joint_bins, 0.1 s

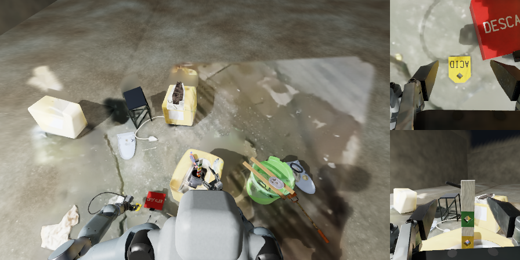R joints -85 62 5 120 13 15 -1, 411 -12 481, 81 55 19, 56 -83 -1, 69. L joints 98 -22 -21 -83 -49 13 17, 302 502 98, 43 -16 -89, -35 -94 0, 69. Camera -57 26 1475, 62 3 -79, 4 -100 -1

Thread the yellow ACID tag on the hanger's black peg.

128 128 128 128 128 128 128 177 129 129 127 127 127 128 128 175
